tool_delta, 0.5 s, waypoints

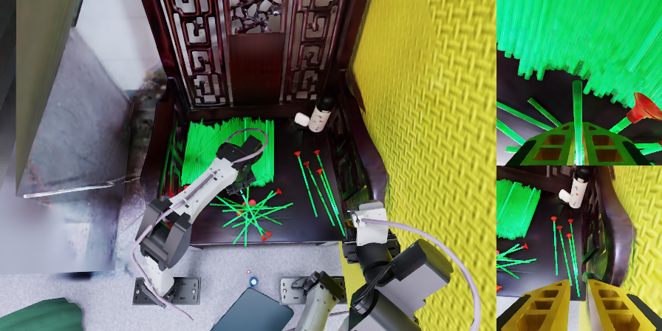R 234 579 90, 8 64 77, 97 -24 9, 14. L -49 842 254, -3 100 3, 90 1 44, 4. Camera 906, -2 93 36, 100 2 0

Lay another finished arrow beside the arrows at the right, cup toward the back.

R500500500500500500499 L504501443500500500496
